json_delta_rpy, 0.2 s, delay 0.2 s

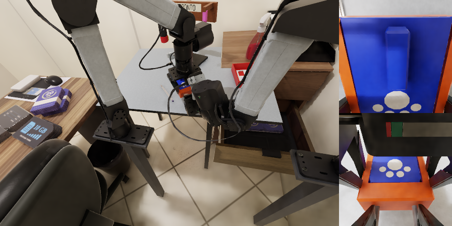R 194 105 49, 77 57 -29, 60 -80 4, 40. L 228 131 55, 11 5 -99, 59 -81 3, 70. Camera -241 4 438, 62 29 -73, 28 -95 -14

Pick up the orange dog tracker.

{"right": {"grip": 0.00}, "left": {"grip": 0.63}}
